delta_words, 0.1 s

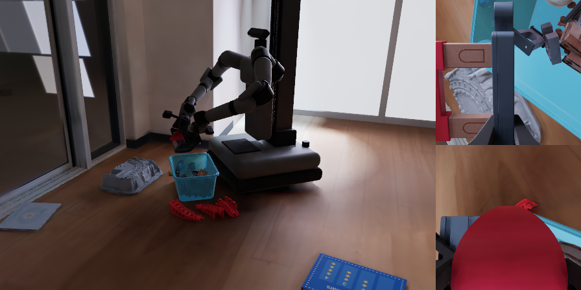R -209 623 1873, -20 42 -89, -49 74 46, 68. L -146 636 1771, -27 75 60, 37 66 -66, 11. Base. Camera 908, 0 34 94, 100 0 0

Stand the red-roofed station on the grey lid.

R left 1 down 1 tipaway 0 close 41 L right 0 open 22 B500500500
